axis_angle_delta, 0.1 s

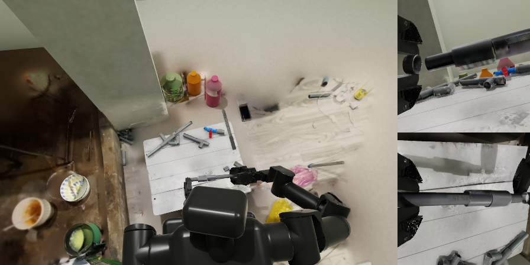R 315 -150 142, 21 58 -79, 97 0 25, 20. L 311 105 144, 99 4 -14, -15 25 -96, 27. Camera 57 43 1509, 37 -2 -93, -9 -100 -1

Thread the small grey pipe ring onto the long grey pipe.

right position: 0.0 0.0 0.0; rotation: -0.54 0.44 0.71 0.1; gripper: 0.0
left position: 0.1 -0.3 0.0; rotation: 0.31 -0.94 0.17 0.1; gripper: 0.0
